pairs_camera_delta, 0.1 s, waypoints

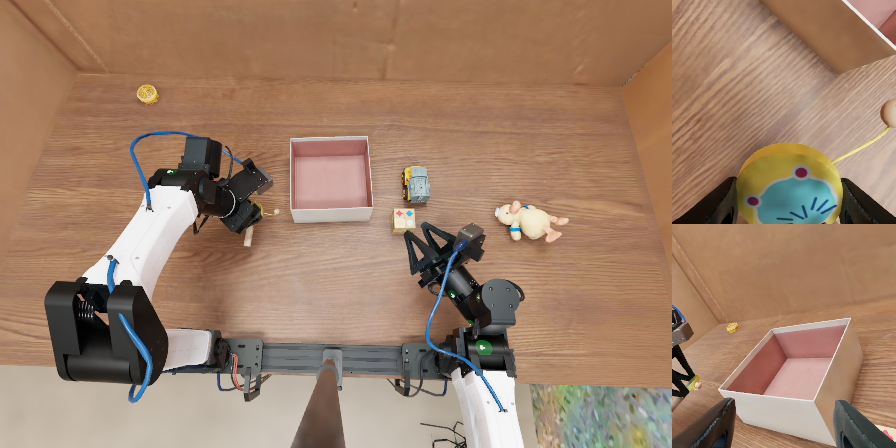R 157 17 678, -55 -77 33, 77 -31 56, 48. L -190 -28 788, 28 12 95, 69 66 -29, 48. Camera 843, 1 -32 -95

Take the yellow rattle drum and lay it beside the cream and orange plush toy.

R: position x=-26 y=+1 z=-16 rotation rx=-1.3 ry=-6.7 rz=-11.1 grip=-1 | L: position x=+36 y=+0 z=-37 rotation rx=+8.6 ry=+18.0 rz=-0.5 grip=-42
